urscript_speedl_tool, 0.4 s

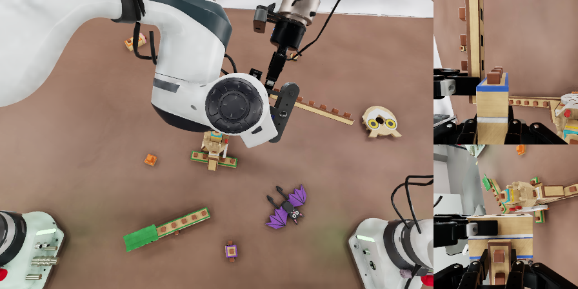R 152 529 366, -29 60 -74, 19 80 57, 32. L 101 533 345, 21 81 55, -30 59 -75, 32. Camera 790, 3 93 37, 100 -3 0

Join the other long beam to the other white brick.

speedl(in_tool([-0.002, 0.004, 0.000, -0.01, 0.02, 0.00]), a=5) # right
rq_move(255) # right
speedl(in_tool([0.005, 0.029, 0.003, -0.04, 0.01, 0.03]), a=5) # left
rq_move(254) # left
